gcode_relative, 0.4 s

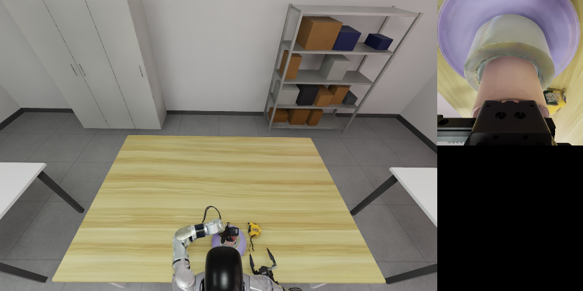R 157 -186 151, 96 25 7, -21 90 -39, 84. L 249 -61 83, -6 -49 -87, 100 -10 -1, 21. Camera -99 28 1144, 71 -1 -71, 1 -100 2

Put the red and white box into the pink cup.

T1 G91 G1 X0.0 Y0.0 Z0.0 A0.0 B0.0 C0.0 S83.9
T2 G91 G1 X2.8 Y16.0 Z44.4 A-1.5 B-0.5 C0.2 S21.5
